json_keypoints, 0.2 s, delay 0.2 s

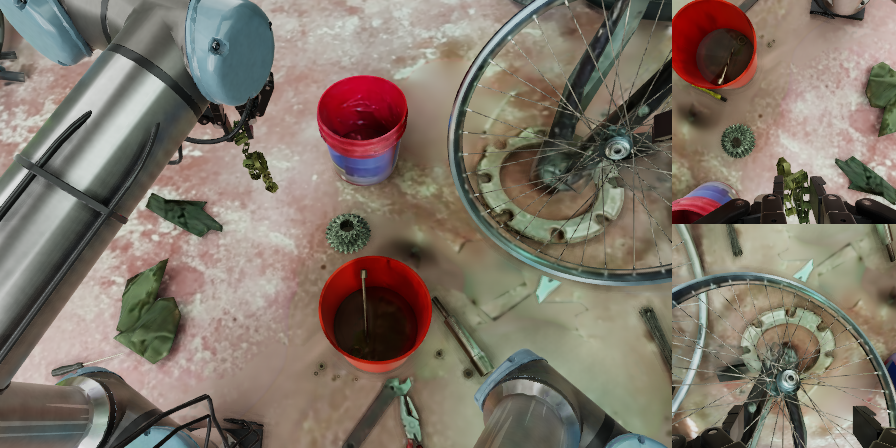R 373 -377 432, 48 -2 -88, 3 100 -1, 88. L 437 204 401, -1 1 -100, -15 99 1, 25. Camera 5 15 882, 49 8 -87, 2 -100 -8
{"right": {"points": [315.3, -374.4, 537.1, 371.4, -430.4, 432.2, 374.7, -322.9, 431.7]}, "left": {"points": [438.0, 203.3, 521.4, 433.6, 226.1, 401.6, 440.1, 181.9, 401.3]}}

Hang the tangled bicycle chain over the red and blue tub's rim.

{"left": {"points": [522.9, 159.2, 543.8, 511.3, 149.6, 424.4, 520.5, 131.9, 426.6]}}
